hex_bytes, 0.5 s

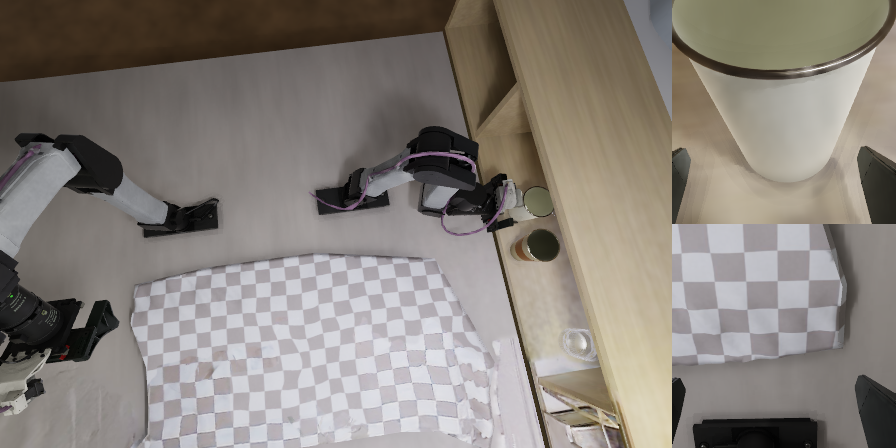R -453 637 -51, 6 88 -47, -99 0 -13, 87. L 486 885 253, 100 6 4, 4 4 -100, 86. Camera 907, 0 97 22, 100 0 0

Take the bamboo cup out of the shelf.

8008008008008008000008BA87A4EF7D97D895D012
